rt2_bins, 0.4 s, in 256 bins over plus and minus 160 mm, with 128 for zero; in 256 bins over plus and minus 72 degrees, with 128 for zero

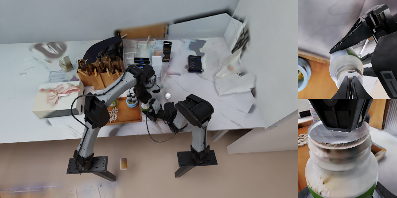R 299 -32 66, 53 81 -25, 84 -55 -1, 48. L 304 -31 144, -7 -19 -98, -89 -43 15, 5. Camera -174 -28 923, 54 -3 -84, -6 -100 0

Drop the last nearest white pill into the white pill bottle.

0 128 128 128 128 128 128 158 128 128 128 128 128 128 253
